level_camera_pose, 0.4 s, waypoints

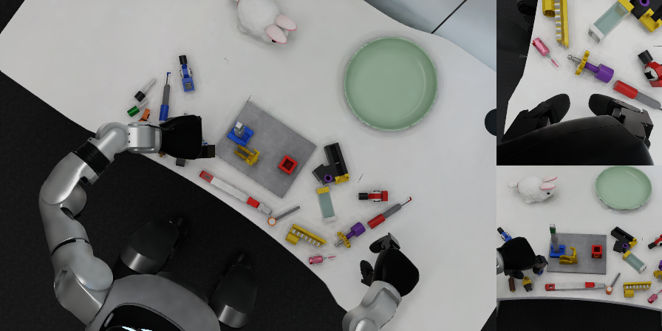R 245 1323 -88, -29 94 18, 51 -1 86, 21, tips -10 61 133, -11 91 131, -47 33 64. L -124 1348 135, 0 100 -1, 98 -1 -19, 27, tips 6 64 124, 8 98 131, 44 39 55. Camera 1392, 0 100 7, 100 0 0
R561831228471594518551499586021t500500500i500500500m500500500 L469837284500600499598499481027t500500500i500500500m500500500

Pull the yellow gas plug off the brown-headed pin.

R561831228471594518551499586018 L468837285500600500598500482033
